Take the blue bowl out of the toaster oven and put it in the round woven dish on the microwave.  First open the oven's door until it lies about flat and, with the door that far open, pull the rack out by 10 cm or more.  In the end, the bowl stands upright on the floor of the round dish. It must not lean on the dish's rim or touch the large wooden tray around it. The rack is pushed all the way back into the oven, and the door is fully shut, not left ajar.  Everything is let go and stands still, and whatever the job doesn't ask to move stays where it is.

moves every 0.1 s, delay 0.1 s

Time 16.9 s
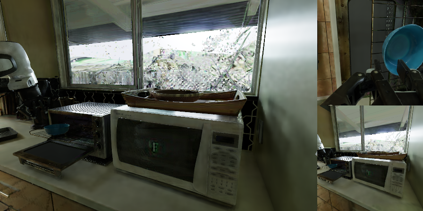C510 R359552433508597521535478591033e319485304

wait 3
R501509502
R501518504
R501531507
R501543512
R502546514
R503545515
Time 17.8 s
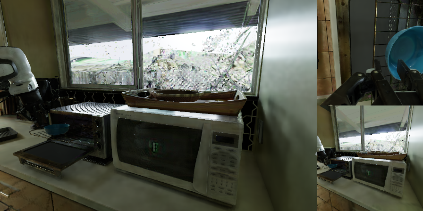C510 R359558434509598520534478592033e319484305

R504535513
R503525511
R501515509502501501491
R500509507502501501491
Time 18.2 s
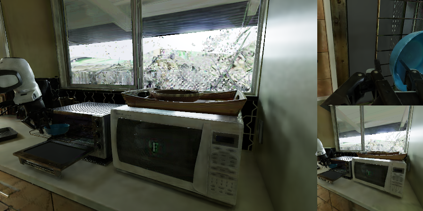C510 R360567436509598519534479592032e320483309

R500507507502501501469
R500506507502501500476
R500506507502501500479
R500505505502501500489
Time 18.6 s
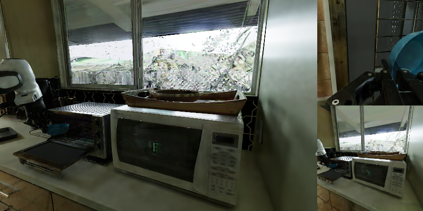C510 R360568437509598520534479591007e321483310

R500504503
R500504500
R500504499
R500504498
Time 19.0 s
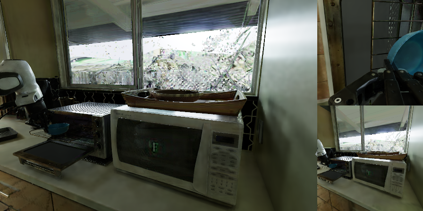C510 R360568438509597521535477591003e320483310

R500504497
R500503497
R500503497
R499496495
R499488494
R494479481502500499497
R489470468504500499497
R486456464505500498497
R486444465507500497497
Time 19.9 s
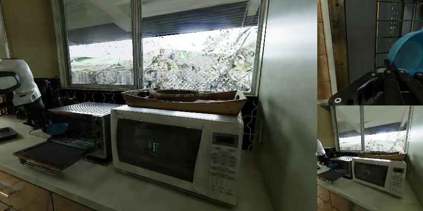C510 R359566435508597522535476590003e319484306

R491444475506500497497
R495448483505501497497
R499463489503501498497
R500474492
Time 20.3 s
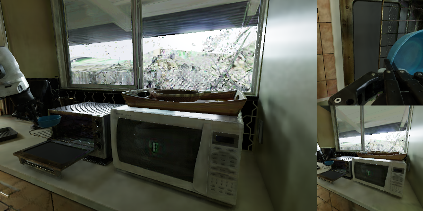C510 R356555429511596528534470589003e316490295

R499481494
R499483495
R499484495
R499484495
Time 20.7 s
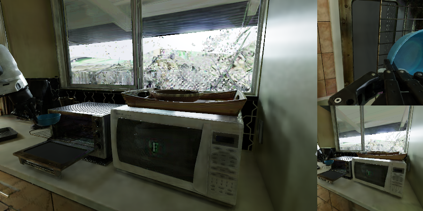C510 R357553429511595528534469589003e315491294

R499485496
R498489497
R498494498
R499498499
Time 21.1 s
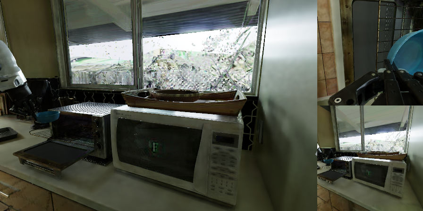C510 R356549428511595528534469589003e315491293

hold
hold
hold
hold
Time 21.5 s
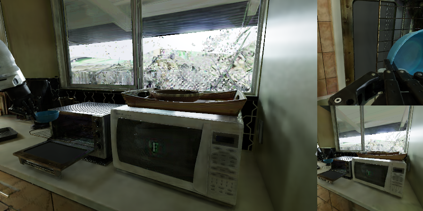C510 R356549427512595528534469589003e315491292

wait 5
R515491496
R530479491500502500497
R549464485500503500497
R561453481501503500497
R567447480
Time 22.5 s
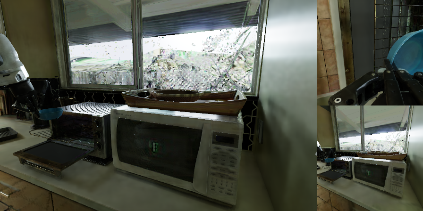C510 R365543424513595528538470587003e316490293

R568445479501501499497
R567445479501501499497
R566445480501501499497
R567447483500502500497
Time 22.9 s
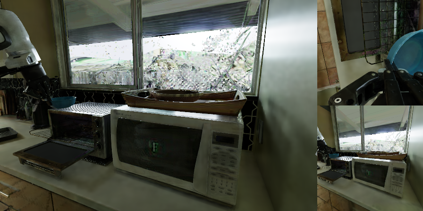C510 R387527417515595529542467585003e318488295

R570449485500502500497
R574453490500502500497
R578456494499502501497
R581462499499503501497
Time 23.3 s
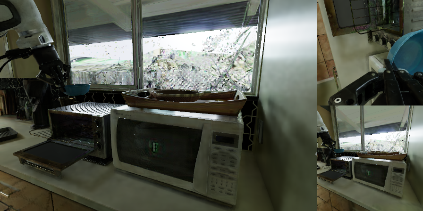C510 R408512410518594529546466582003e323483301

R584467503499504501497
R587473509499505501497
R588478512499506501497
R590484518500507501497
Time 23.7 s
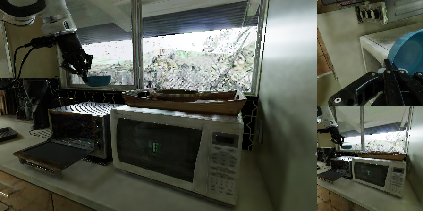C510 R430504408520594528552466578003e333476309

R591487522501507501497
R593491527501509500497
R594492530502510500497
R594493533502510499497
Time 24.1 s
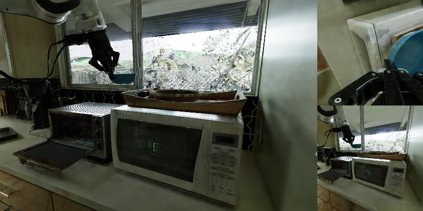C510 R459501409522595524561468572003e354470320

R594493534502510499497
R593492534503510499497
R591492535503510500497
R578492532504508500497
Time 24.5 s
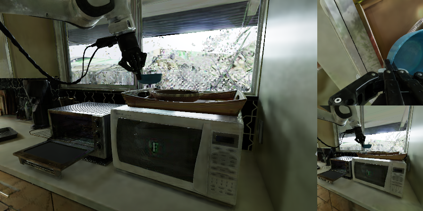C510 R486502414526594520569467564003e376471328

R565492528504507501497
R540492523503503502497
R519491520503501501497
R505490518
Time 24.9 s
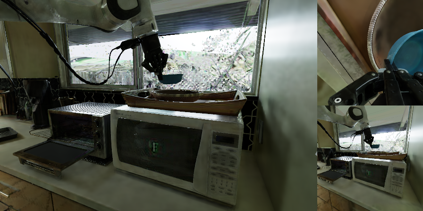C510 R506502417528594519574467558003e395477334

R497490515
R494492512
R494494511
R496497509
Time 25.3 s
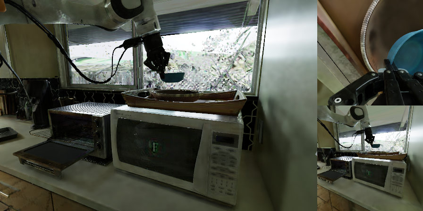C510 R507500419528594520575466557003e399478336

R498499506
R500501503
hold
hold
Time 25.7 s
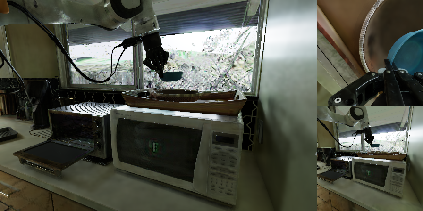C510 R506500421527594521574465558003e399479336

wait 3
R505508505499499501497
R510516511
R517529520498499503497
R522539527498499503497
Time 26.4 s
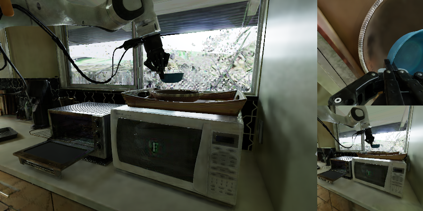C510 R507501422527594520574466558003e400479337

R523545527498499504497
R522547524498499505497
R517542516499500504497
R512535510
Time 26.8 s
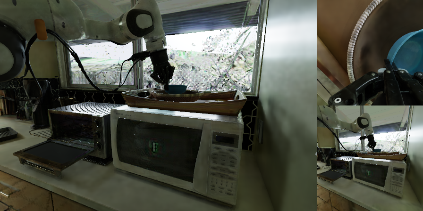C510 R513516429523596517575472560003e409486342

R507523505
R504513503
R502505502
R500504501
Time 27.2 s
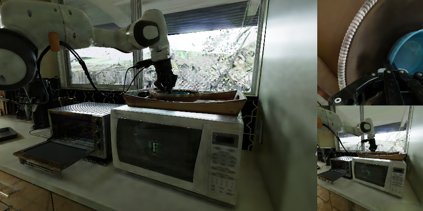C510 R515523431520597517575474560003e412490344

R500504501501500498514
R500504501500500498513
R500504500500500498512
R500503500
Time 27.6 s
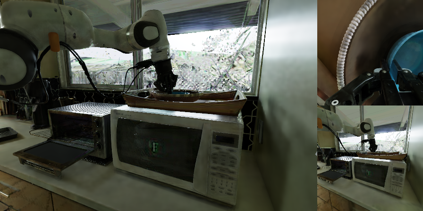C510 R515524431520596517575474560015e412489344

R499502499
R498501497
R498500496
R499499495
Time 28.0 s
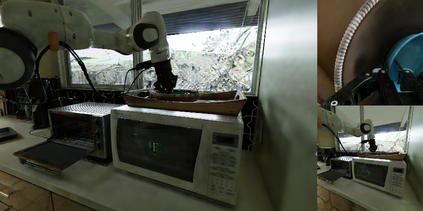C510 R515524432522596517575472560016e412489344

R499499497
R500500498
hold
hold
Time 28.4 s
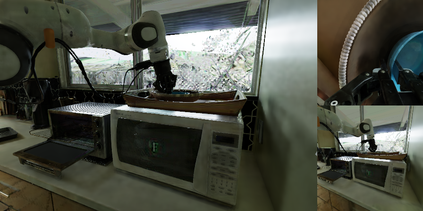C510 R515524431522596516575472560016e410488343

hold
hold
R500500502
R500500502
R500500502
R500500502
R500500502
R500500502
R500500502
R500500502
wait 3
R498489499
R496478497
R489461492
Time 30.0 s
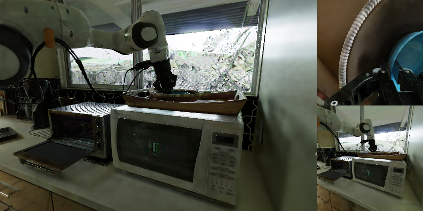C510 R515523431522596517575472560016e410487343

R481450486500500500500
R463443478501499499500
R448441470502498497500
R428458468500494497500
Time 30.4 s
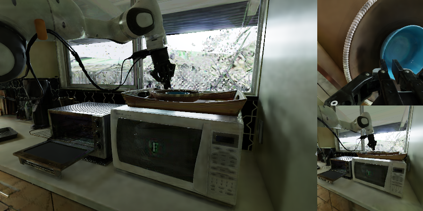C510 R513512429524595520575469559016e409486342

R413477466498492496500
R404499470497490494494
R402514472496490493494
R402523470496490493493
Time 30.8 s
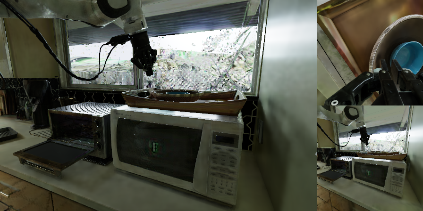C510 R493497426525593526570464562014e390474334

R403525468496490493500
R405524468497490492495
R406521470498489492500
R408522472500490491500e408517450
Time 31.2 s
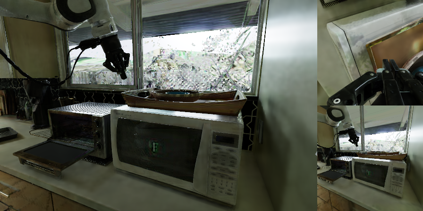C510 R461502423526592528559462571005e359470324

R410523474501490491500e414524446
R412529476503491490500
R414533479504492490500
R418540481505493490490
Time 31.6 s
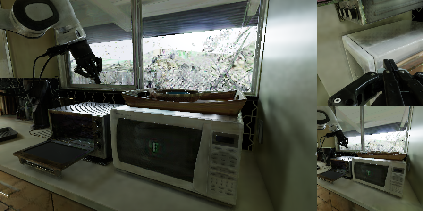C510 R434507421529590532550457575004e336475311

R421545483506494489496
R426551486508497488496
R429555487509499488500
R433558488510501488500
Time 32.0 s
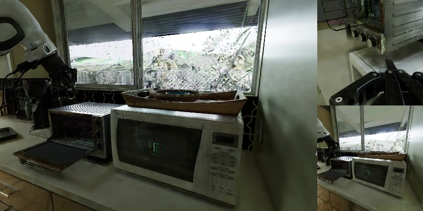C510 R409519420533586540540449576000e320486296

R436559489511501488500
R438558490512501488500
R439556490512502487500
R440554491513502487500
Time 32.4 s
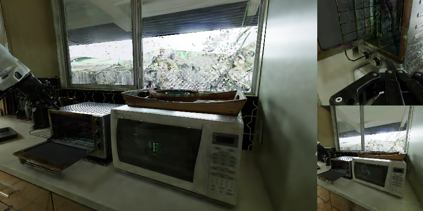C510 R387537421539578548535439571000e311501282

R441553492513502487500
R443551494513501488500
R444550496513501488500
R453553501512501490500e493550478
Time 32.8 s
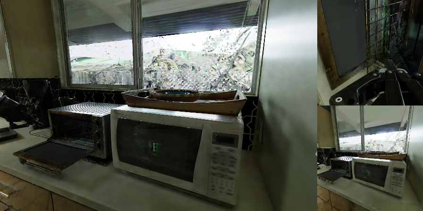C510 R366556420547568556528428564000e308517269

R462556505510501491500e488542491
R484554513507501493500
R500550520505501495500
R513532531502501498500
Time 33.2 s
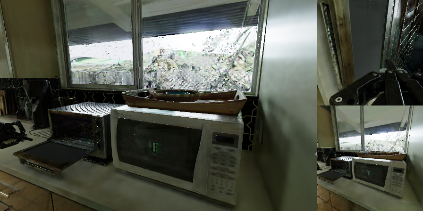C510 R353571421551560562522421557000e307527265

R517519540
R514509546
R511506550497499503500e478466576
R512506557497498503500e483465584
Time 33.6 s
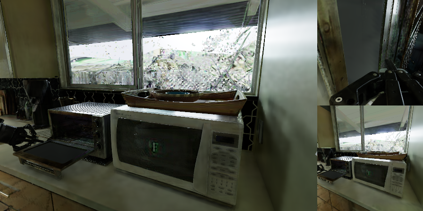C510 R360578431555555563521418553000e297524281

R513506564498497502500
R517502572499497501500
R519499577
R517496572
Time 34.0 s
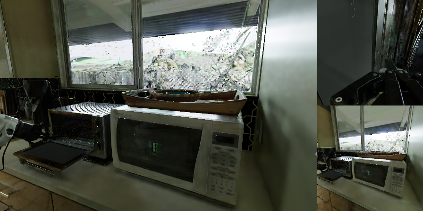C510 R366580445555557561522419555000e293516304

R513493565500497501500
R507492551500496500500
R503492540500496499500
R498492528500496499500
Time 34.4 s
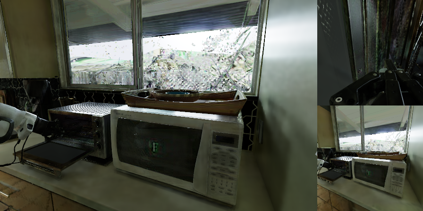C510 R372581460554558560525420555000e295512324

R495492521501496498500
R488492504501495498500
R483492490501495498500
R477491474500496498500
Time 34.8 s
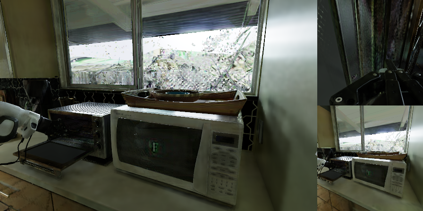C510 R373581463554558561524420555000e295511326

R474491458500497499500
R476490453
R480490454
R489491468
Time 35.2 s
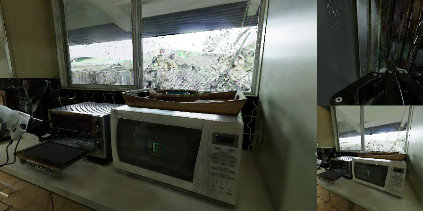C510 R367579456552558563523420555000e295511317

R497493481
R502495491
R504497496
R503498498
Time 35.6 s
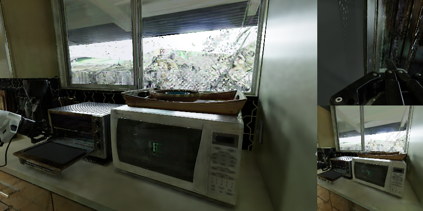C510 R364577448552557564522419555000e294513306

R501498499
hold
R498498500
R496499501
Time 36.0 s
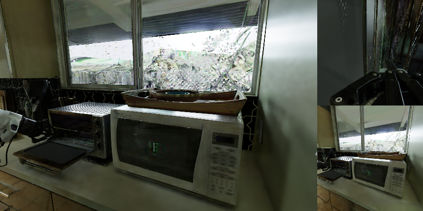C510 R365577448553557562522420555000e294514305

R496499501
R497500501
hold
hold
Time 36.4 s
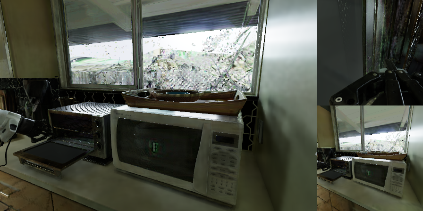C510 R364577448553557563521419555000e294515304

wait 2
R493503484498500501500
R486505469497499501500
R477507446495499501500
R472507428495499501500
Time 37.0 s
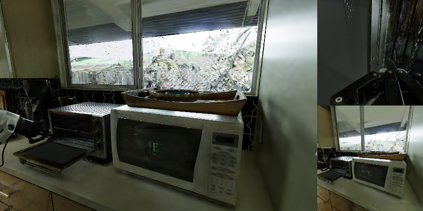C510 R361578445552560561523422558000e295516299

R471507417495500500500
R474504413496500499500
R480509419498501497500
R486514426501501496500e564554407
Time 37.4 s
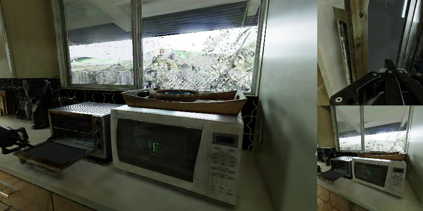C510 R349583422547568556526428564000e304523272

R497526450506501494500e547546438
R507535473510501492500
R516537498511502492500
R520534516511502493500
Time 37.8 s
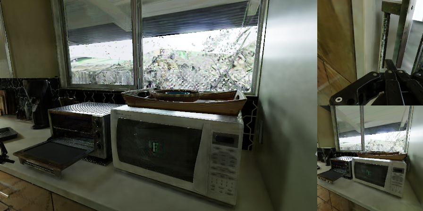C510 R343592405549565558525426563000e318533252

R521525529509501495500
R520520536507501497500
R514513533504500498500e456504542
R509510527e465501536
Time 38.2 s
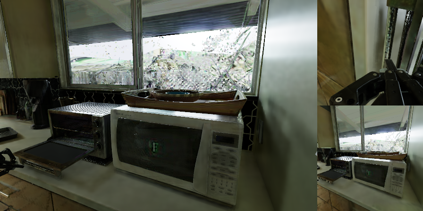C510 R348599410553557562522420555000e312539256

R502502516
R498496507500496499500
R496488501501496498514
R495482499501496498512
